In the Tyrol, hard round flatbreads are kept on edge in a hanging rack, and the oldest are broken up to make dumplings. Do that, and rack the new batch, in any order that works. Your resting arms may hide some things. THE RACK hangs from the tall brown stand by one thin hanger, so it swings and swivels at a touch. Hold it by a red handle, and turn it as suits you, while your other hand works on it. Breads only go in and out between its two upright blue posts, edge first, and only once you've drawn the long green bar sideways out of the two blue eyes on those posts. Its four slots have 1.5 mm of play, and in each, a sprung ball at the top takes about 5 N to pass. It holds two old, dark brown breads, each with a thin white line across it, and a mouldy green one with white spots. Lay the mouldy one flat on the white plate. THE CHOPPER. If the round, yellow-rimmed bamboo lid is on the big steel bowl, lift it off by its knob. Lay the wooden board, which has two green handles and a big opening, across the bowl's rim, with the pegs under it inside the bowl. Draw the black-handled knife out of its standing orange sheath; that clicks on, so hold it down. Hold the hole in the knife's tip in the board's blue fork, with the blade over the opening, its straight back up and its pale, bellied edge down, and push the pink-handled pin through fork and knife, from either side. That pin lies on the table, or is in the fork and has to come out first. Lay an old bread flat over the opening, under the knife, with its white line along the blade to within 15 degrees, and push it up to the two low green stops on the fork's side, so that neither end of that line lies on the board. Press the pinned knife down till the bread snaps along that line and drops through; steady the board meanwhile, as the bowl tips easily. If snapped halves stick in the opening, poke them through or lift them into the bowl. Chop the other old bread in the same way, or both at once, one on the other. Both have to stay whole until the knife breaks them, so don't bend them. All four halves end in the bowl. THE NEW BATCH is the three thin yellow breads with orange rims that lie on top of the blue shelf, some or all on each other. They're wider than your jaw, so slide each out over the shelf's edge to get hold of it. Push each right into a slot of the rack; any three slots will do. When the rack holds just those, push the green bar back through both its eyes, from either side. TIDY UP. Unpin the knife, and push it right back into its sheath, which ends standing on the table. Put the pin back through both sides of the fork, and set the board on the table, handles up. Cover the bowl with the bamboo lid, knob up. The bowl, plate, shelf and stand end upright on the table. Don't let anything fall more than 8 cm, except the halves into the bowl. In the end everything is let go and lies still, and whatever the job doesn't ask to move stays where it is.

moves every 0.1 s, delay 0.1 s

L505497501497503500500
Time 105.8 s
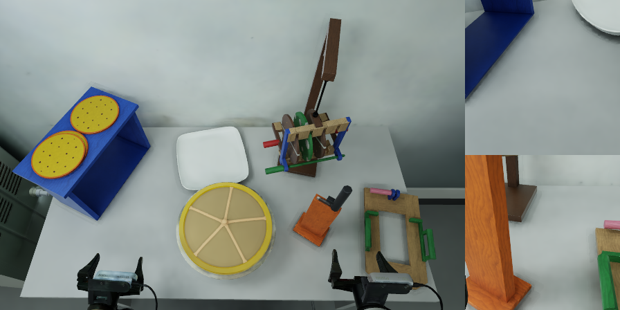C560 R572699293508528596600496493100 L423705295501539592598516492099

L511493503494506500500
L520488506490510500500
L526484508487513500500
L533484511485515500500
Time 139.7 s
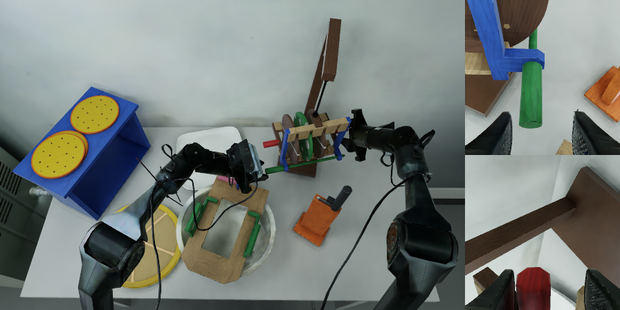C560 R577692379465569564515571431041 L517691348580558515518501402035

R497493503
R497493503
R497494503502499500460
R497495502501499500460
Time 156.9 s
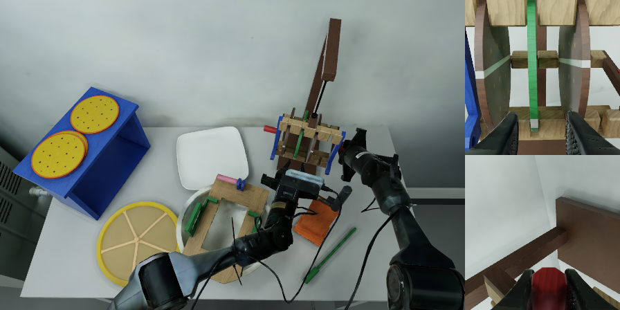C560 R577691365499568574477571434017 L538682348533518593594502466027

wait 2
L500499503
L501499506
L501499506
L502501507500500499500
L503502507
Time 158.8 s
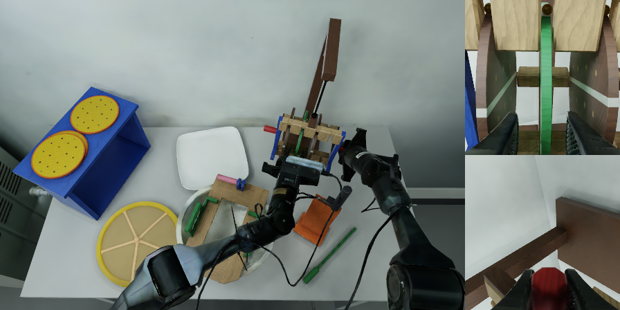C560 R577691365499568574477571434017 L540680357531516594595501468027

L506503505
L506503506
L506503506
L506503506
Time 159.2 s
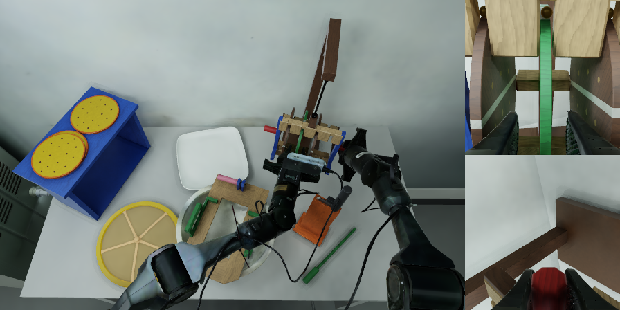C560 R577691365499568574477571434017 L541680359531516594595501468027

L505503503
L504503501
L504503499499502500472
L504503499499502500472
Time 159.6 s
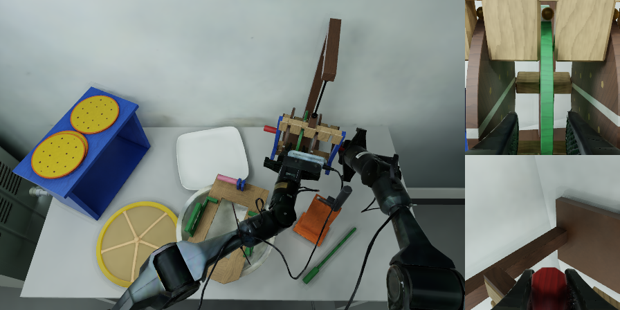C560 R577691365499568574477571434017 L541681360531516594595501468013

L504503499499502500487
L501503500499500500495
L501503500499500500495
L501503500500500500495
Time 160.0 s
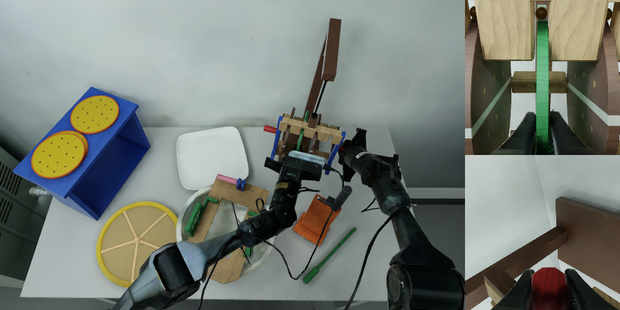C560 R577691365499568574477571434017 L542681360532517593595501467006

L501502500
L501502500
L501503500
L501502500
L501502500
L500502500
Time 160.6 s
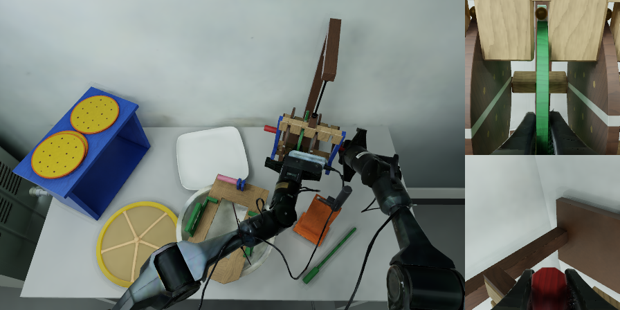C560 R577691365499568574477572434017 L542681360532517593594501467006

hold
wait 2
L501501497499499501506
L501501494499498500500
L501501493
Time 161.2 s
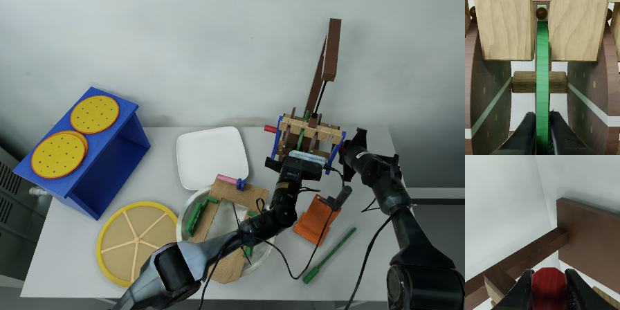C560 R577691365499568574477572434017 L542681360532517593595500468006

L501501491500497501500
L501501489500496501500
L501501489500496501500
L501500488500497500500
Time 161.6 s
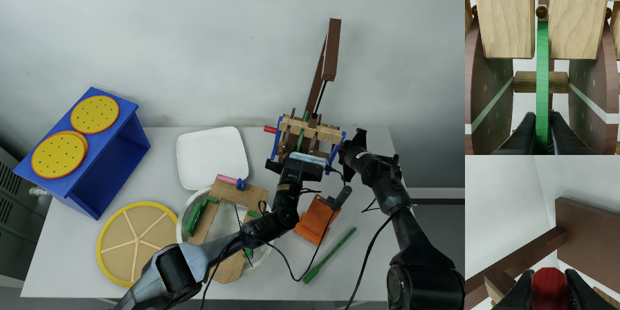C560 R577691364498568573477571433017 L541681358529516594596501471006

L501501486
L502501486
L501501485
R501499502 L501501483
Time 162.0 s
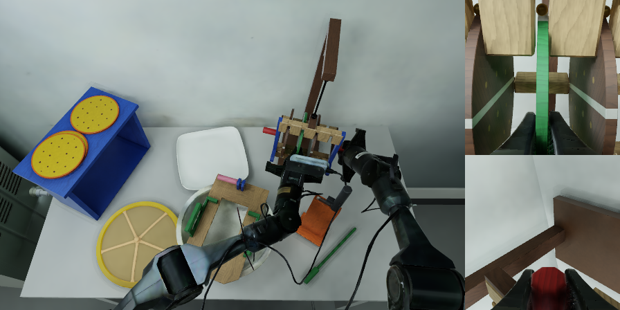C560 R576691364498568573478571433017 L541681357527515595596501472006

R502499502 L501501483
R502499502 L501500483
R502499502 L500499482
R502499502 L500498483
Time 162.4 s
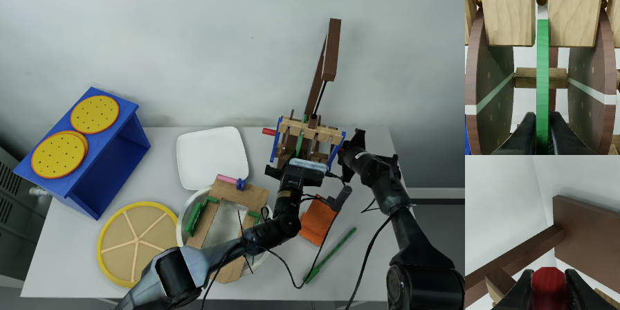C560 R576691364498568573478571433017 L540682355527516595596501473006

R502499501 L500498483
R502499501 L500497484
L501496485
L500495485
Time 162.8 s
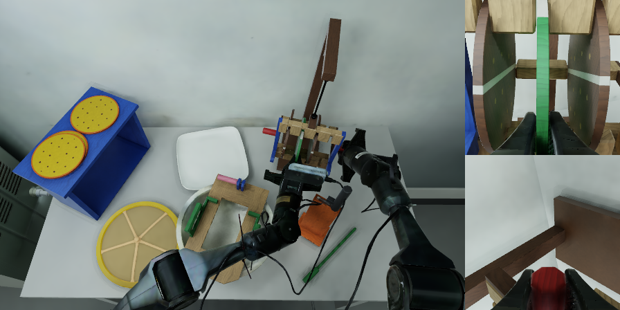C560 R576691365498568573478571433017 L540683352526517595596501473006

L500494484
L500494485
L501493488
L501492491
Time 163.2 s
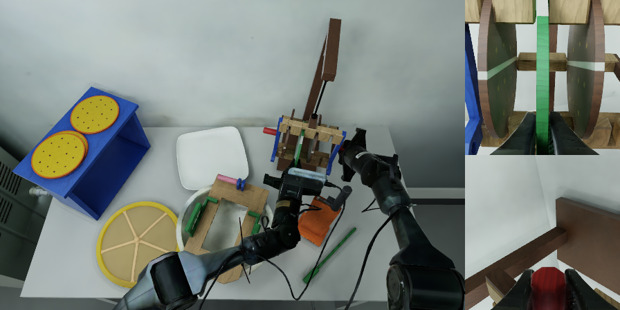C560 R577691365499568574478572434017 L539683350526517595596501473006

L501491493
L501491493
L501491494
L501491495
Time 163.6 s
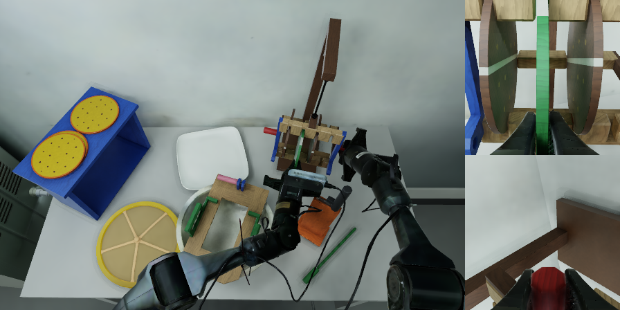C560 R577691365499567574478572434017 L539683349527518595596501473006

L501491496
L501492497
L501493499
L501494499
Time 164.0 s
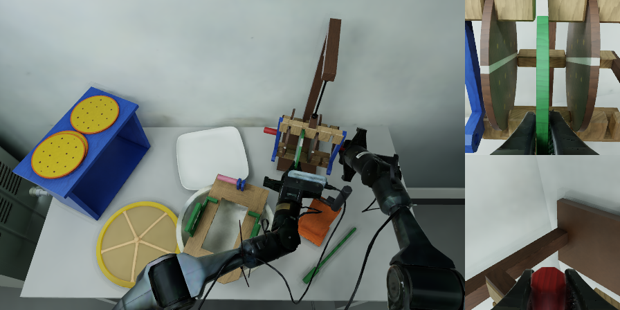C560 R577691365499567574478572434017 L539683348527518595596501473006

L501494500
L501495500
L501495500
L501495500
L501496500
L501496500
L501496500
L501496500
L501496500
L501497500
L501497500
L501497500
L501497500
L501498500
L500499499
L500499499
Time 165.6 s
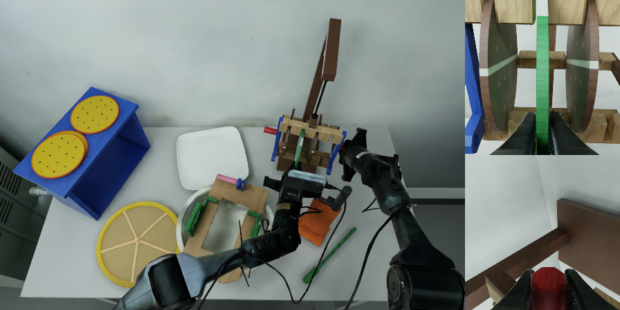C560 R577691365499567574478572434017 L539682348527518595596500473006

hold
L496499491500502500490
L492498483500504500494
L490500472499504500495
L489503465498503500495
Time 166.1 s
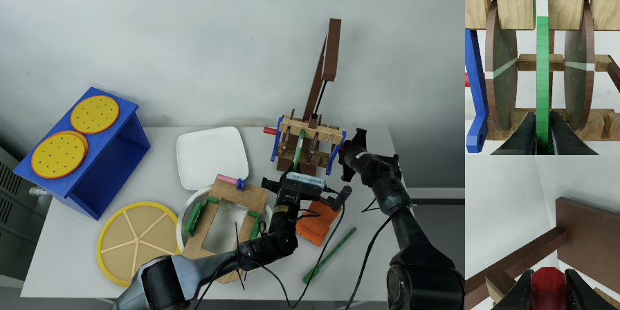C560 R577691365499568574477571434017 L537680344530517594595501470006

L486506460497502499495
L484509458497502498495
L488516469496501499495
L482519476492505496495
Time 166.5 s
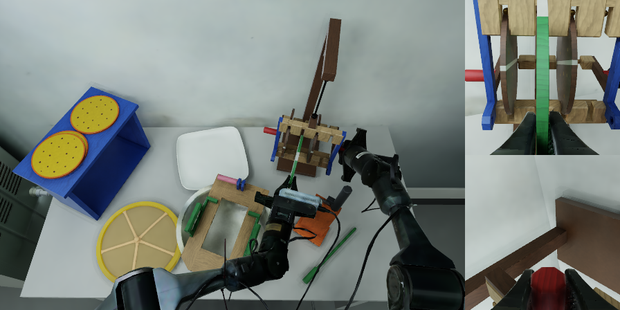C560 R577691365499568574477571434017 L534675330535515593594499465006

L469518484488507492495
L457516492485508488495
L454515499483508486495
L452516510481506486495
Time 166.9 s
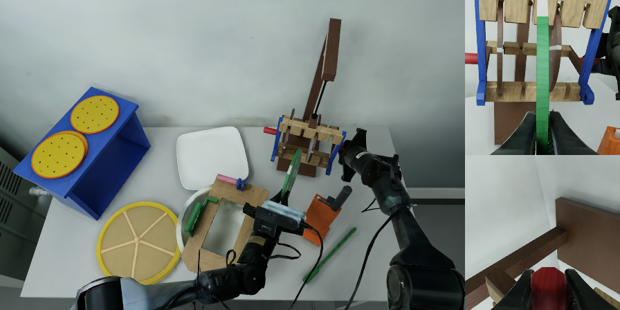C560 R577691365499568573477571434017 L525673323548519585587485454006

L451518518480504487495
L463520517483501491495
L466521521482499492495
L465521526480498493495
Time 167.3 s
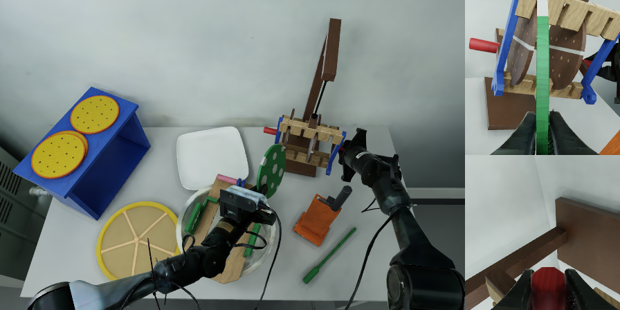C560 R577691365499568573477571434017 L514672328557524578581467451006

L467521525481497494495
L466522528479495494495
L466521532477495494495
L473519528480495495495
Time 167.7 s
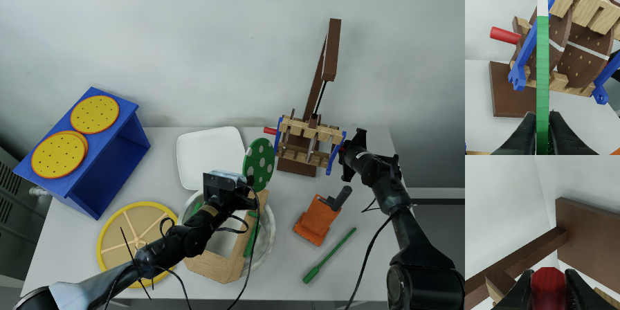C560 R577691365499568574477571434017 L506673335559535573579455458006

L473519530478492496495
L481519522483492497495
L486520516487493498495
L490523510491494498495
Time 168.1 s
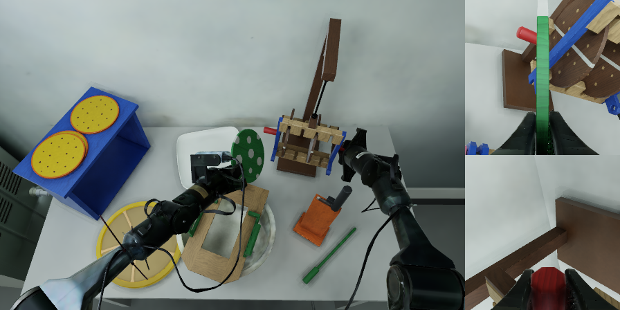C560 R577691365499568573477571434017 L500672341558542570579448467006

L492523509492495499495
L494522508493495499495
L494522508493495499495
L494518507494496499495
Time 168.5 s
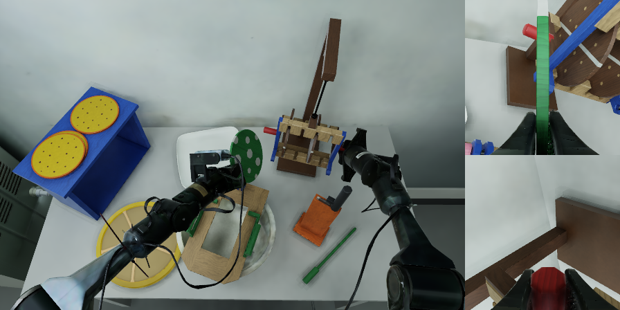C560 R577691365499568574477571434017 L500675342557545569579448469006

L495512504496497498495
L497506502498498499495
L499503500
hold
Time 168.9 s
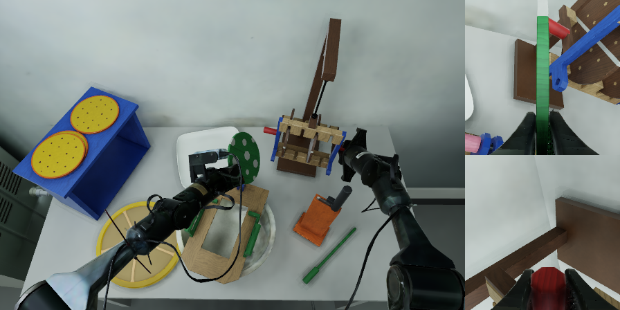C560 R577691365499568574477571434017 L499678343555547569579445474006

hold
hold
hold
hold
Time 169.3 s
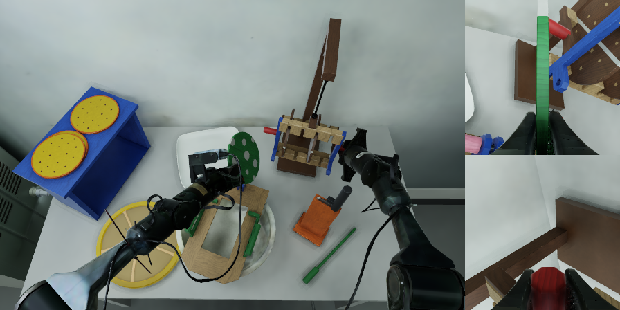C560 R577691365499568574477571434017 L499677343555547569579445474006

hold
L496498509497499499495
L492496517494499497495
L488501527488498496495
L486508531483498496495
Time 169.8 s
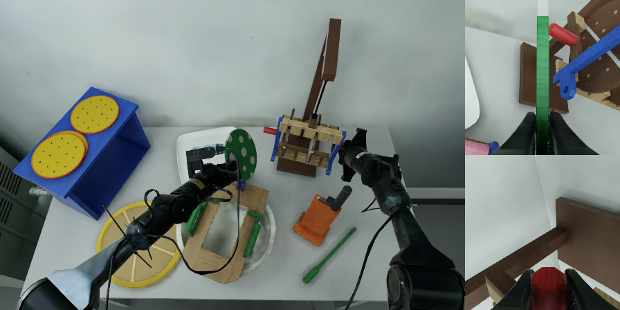C560 R577691365499568574477571434017 L496677348554549568579443479006

L490509523484499496495
L489514521484500495495
L487517522484501493495
L488516522485501492495
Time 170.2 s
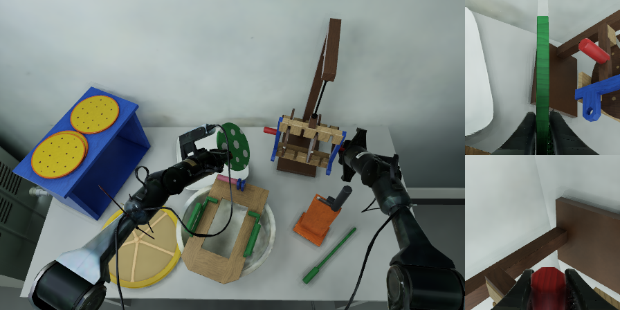C560 R577691365499568574477571434017 L491682358554559560577437492006

L487518521486503490495
L487519521486504489495
L487518520488504488495
L487520519488505486495
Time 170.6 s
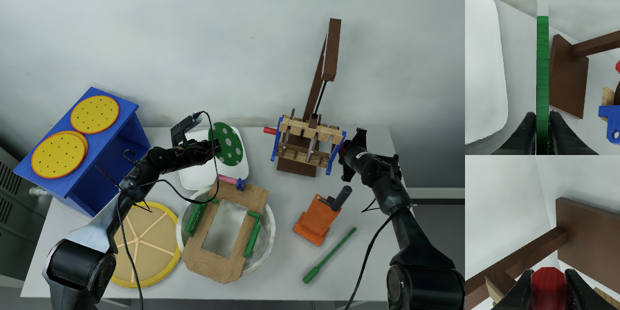C560 R577691365499568574477571434017 L485690367560562551571430502006

L487522518489505485495
L488521517490505485495
L488521515492505484495
L489521514493506483495
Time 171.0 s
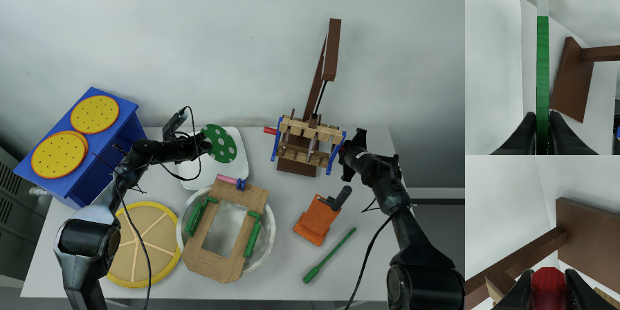C560 R577691365499568574477571434017 L478701374568559543561422511006

L490518512495506484495
L494511508496505487495
L497507505497504489495
L500504503499504490495
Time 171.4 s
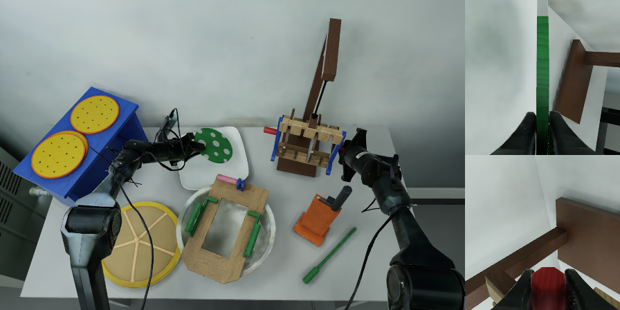C560 R577691365499568574477571434017 L473709379575554538552416516006

L501503502499504491495
L501502502500504492495
L502500501500504493495
L502497500500504493495
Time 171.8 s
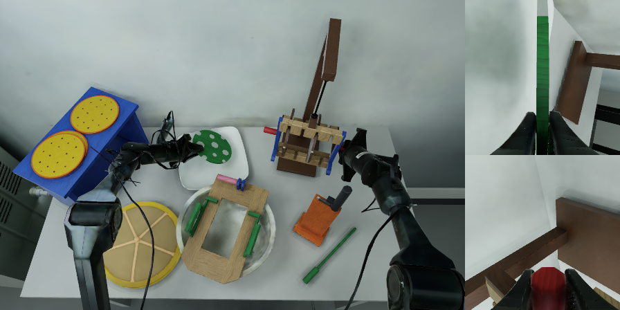C560 R577691365499568574477571434017 L472714381578550537548414517006

L502496500500503493495
L502496499500503493495
L502497500500503494495
L504495499500504494495
